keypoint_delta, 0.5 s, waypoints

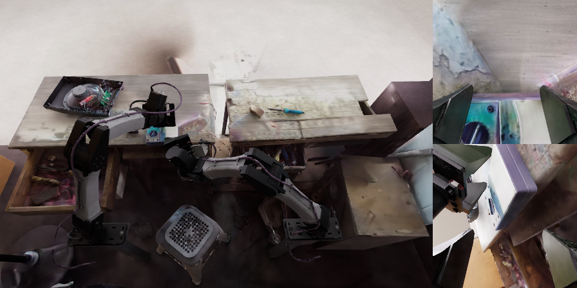R -181 853 523, -30 37 88, 27 92 -30, 87. L -240 863 665, -2 72 69, 100 -1 4, 86. Camera 908, 1 85 53, 100 -1 0

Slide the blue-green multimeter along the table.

R475515497522486509504499505 L498512494501510490492508488
